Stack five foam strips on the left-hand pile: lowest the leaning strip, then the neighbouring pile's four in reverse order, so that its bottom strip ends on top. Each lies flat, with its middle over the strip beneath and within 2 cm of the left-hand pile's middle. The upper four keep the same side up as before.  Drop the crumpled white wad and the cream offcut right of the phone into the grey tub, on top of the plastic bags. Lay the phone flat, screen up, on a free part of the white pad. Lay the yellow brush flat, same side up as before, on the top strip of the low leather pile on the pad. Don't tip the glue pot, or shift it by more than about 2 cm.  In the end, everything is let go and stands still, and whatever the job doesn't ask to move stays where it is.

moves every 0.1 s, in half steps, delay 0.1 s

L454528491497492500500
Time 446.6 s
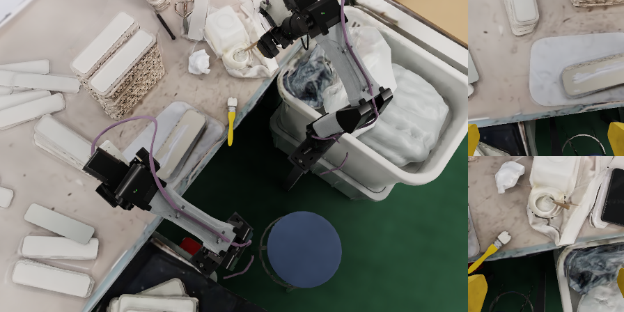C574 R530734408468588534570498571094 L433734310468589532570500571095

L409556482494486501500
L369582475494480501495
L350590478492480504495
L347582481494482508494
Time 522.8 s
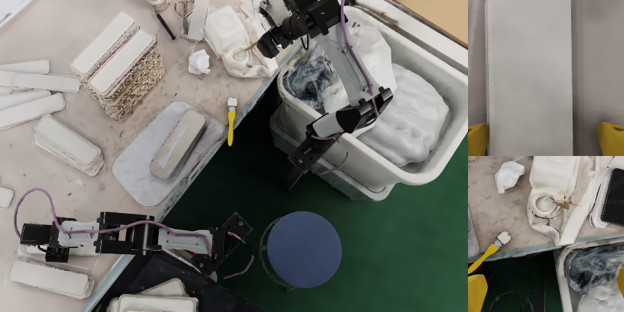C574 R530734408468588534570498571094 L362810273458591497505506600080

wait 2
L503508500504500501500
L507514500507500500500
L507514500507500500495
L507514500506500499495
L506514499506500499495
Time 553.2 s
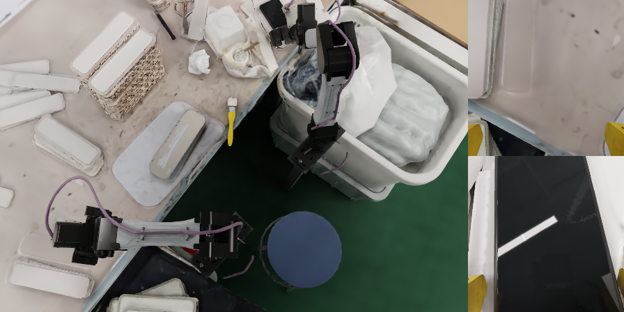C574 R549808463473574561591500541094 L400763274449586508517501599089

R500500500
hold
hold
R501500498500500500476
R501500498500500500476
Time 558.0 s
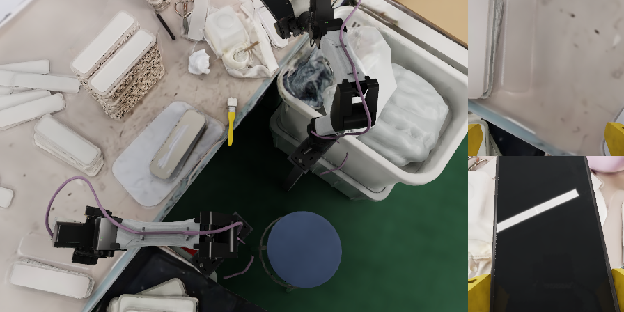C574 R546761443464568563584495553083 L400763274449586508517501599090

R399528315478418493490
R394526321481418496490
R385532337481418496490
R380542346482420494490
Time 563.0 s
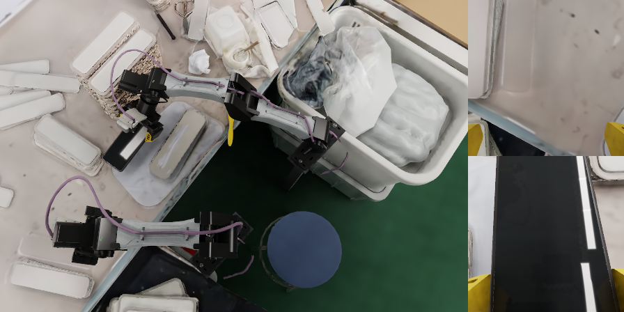C574 R420797358457574449419494559083 L400763274449586508517501599090

R521536476489496484490
R518532483492498487490
R513522490494500491490
R508512496498500493490
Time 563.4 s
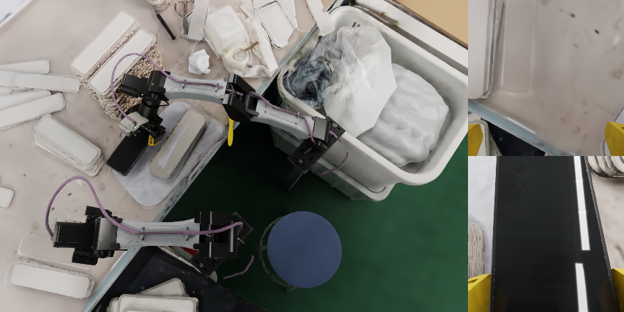C574 R422799355461574445418499557083 L400763274449586508517501599090

R505508496
R502504497
R502504497
R502504497
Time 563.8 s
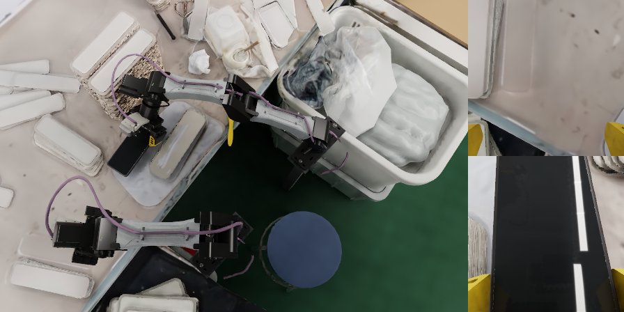C574 R423800355462574445418501557083 L400763274449586508517501599090

R502504497
R500514497497502498490
R497524498
R497534498498504496490
R498538499498504496490
R500544497498504496490
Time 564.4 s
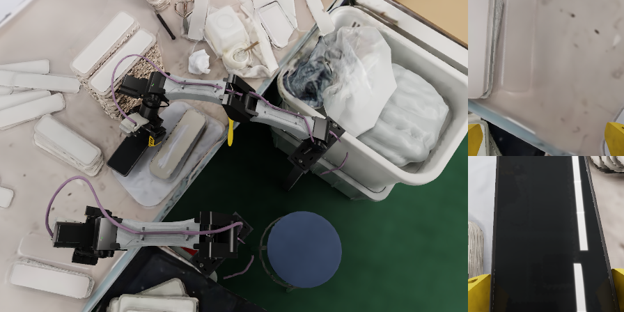C574 R422801355462574445418501558083 L400763274449586508517501599090

R500540497
R497534498
R496528499
R496522499
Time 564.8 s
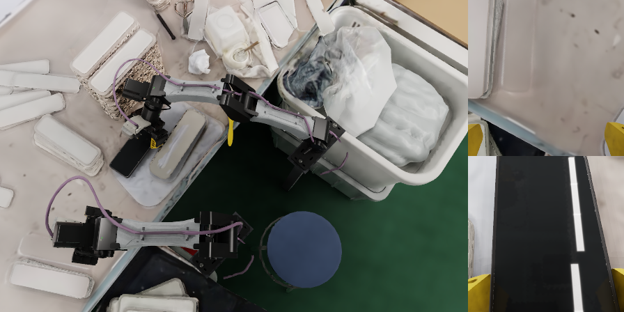C574 R423807355462574445419502559083 L400763274449586508517501599090

R498518499
R500514497500500497514
R501516498498500496509
R501516498498502496506
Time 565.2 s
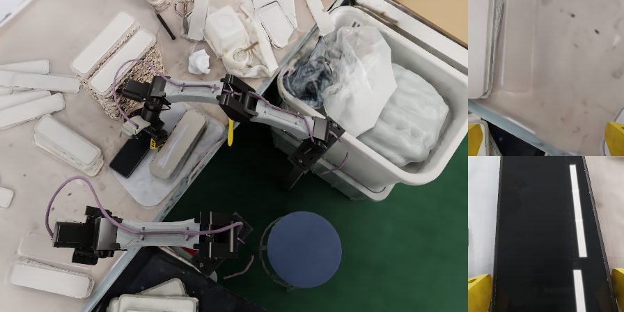C574 R422807355461573444419501558089 L400763274449586508517501599090

R506522499500502493500
R510530503503502490500
R510532503503504490500
R510532503503504490500
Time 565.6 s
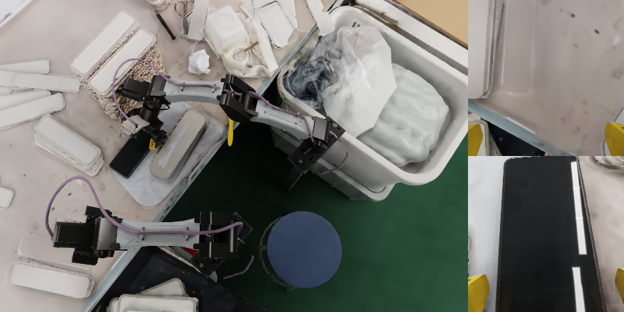C574 R421805354460572443418500558092 L400763274449586508517501599090

R515510514503504490500
R519486524503506490500
R529460534502508491500
R535434541502510494500
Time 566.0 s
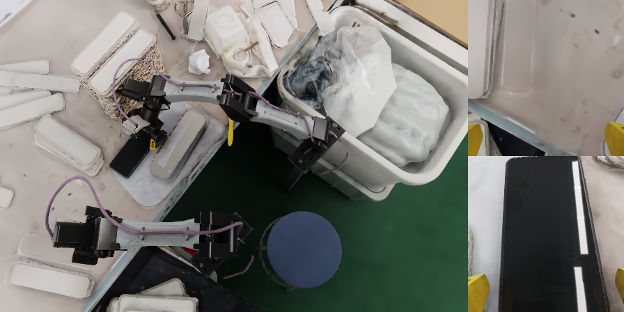C574 R422805354461572442419502558091 L400763274449586508517501599090

R549404551504518495500
R558380556504526498500
R568386553507540498500
R567404550511554498500
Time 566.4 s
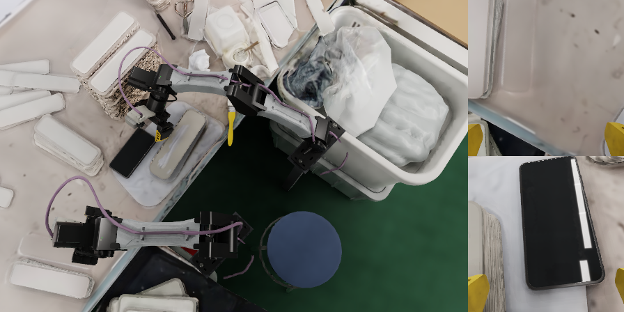C574 R430794359459572444423506564091 L400763274449586508517501599090

R569446549516576492493
R563476552520594487493
R558492556519608484492
R554494555519614484495
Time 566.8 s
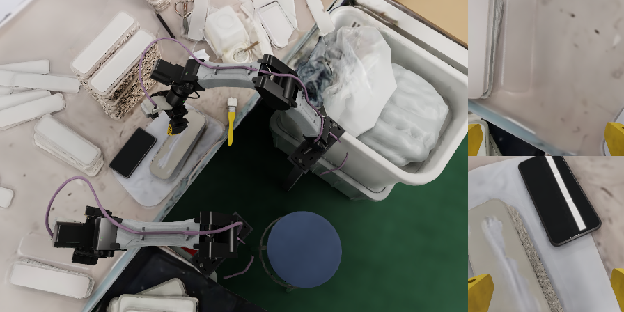C574 R444785362449576461447508584084 L400763274449586508517501599090

R557490557518618486492
R563488562516622485495
R570488567515626484493
R577490567513626482495
